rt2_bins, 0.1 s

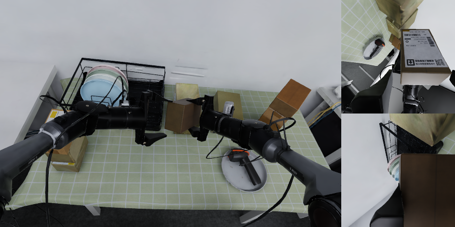R 392 -159 242, 71 53 -47, -61 13 -78, 78. L 347 -70 284, 23 -90 -37, 61 -16 77, 99. Camera 0 4 765, 60 -16 -79, -12 -99 11

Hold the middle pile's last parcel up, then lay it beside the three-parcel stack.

0 128 128 128 128 128 128 160 129 123 127 128 128 128 1
